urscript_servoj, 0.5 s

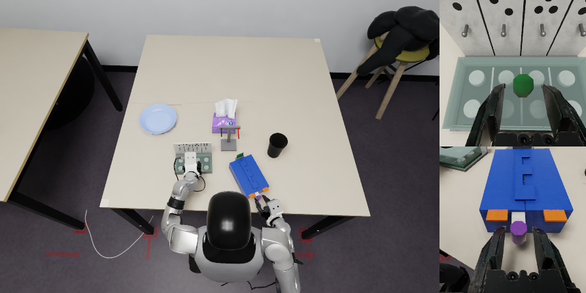R joints 30 -18 -2 -38 14 15 26, 205 -139 47, 85 40 -35, 42 -91 -1, 30. L joints -29 29 -5 -14 -57 59 42, 369 155 42, 80 4 -60, 5 -100 0, 41. Camera -117 40 1077, 48 0 -87, 2 -100 1
servoj([0.5199, -0.3226, -0.0430, -0.6620, 0.2394, 0.2544, 0.4607]) # right
rq_move(161) # right
servoj([-0.5106, 0.5096, -0.0893, -0.2438, -0.9981, 1.0262, 0.7340]) # left
rq_move(128) # left

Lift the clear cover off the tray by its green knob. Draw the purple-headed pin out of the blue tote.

servoj([0.5172, -0.3224, -0.0429, -0.6617, 0.2382, 0.2467, 0.4638]) # right
rq_move(163) # right
servoj([-0.5202, 0.5076, -0.0903, -0.2425, -0.9907, 1.0237, 0.7378]) # left
rq_move(255) # left
